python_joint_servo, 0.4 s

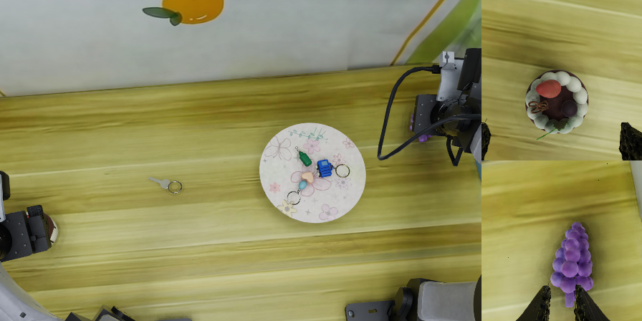R joints -16 84 52 -27 -3 -6, 345 -319 84, 50 -9 -86, -17 -99 1, 19. L joints 53 68 48 -52 17 41, 186 396 104, 41 5 -91, 16 -99 1, 89. Camera -10 52 834, 36 -3 -93, -8 -100 0
right.servo_j([-0.272, 1.473, 0.908, -0.473, -0.049, -0.097])
right.gripper.move(0.019)
left.servo_j([0.931, 1.188, 0.837, -0.905, 0.300, 0.713])
left.gripper.move(0.089)

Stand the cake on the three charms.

right.servo_j([-0.296, 1.490, 0.875, -0.443, -0.059, -0.088])
left.servo_j([0.931, 1.186, 0.835, -0.897, 0.300, 0.713])
left.gripper.move(0.090)
